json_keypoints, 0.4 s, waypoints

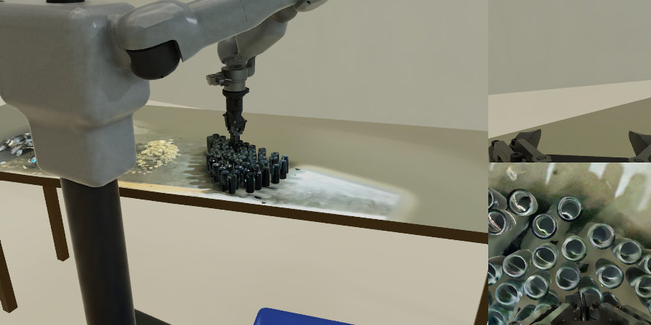R 413 -163 48, 0 0 -100, 61 79 0, 4. L 413 345 227, 93 -23 -27, -25 -97 -1, 89. Camera -691 -798 569, 80 44 -40, 48 -88 0
{"right": {"points": [413.2, -162.9, 167.8, 405.8, -172.7, 47.8, 420.7, -153.5, 47.8]}, "left": {"points": [300.7, 372.5, 259.5, 399.3, 291.5, 226.0, 426.2, 397.5, 227.5]}}

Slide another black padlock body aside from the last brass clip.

{"right": {"points": [407.7, -170.5, 168.6, 401.7, -178.8, 48.6, 414.0, -162.9, 48.6]}}
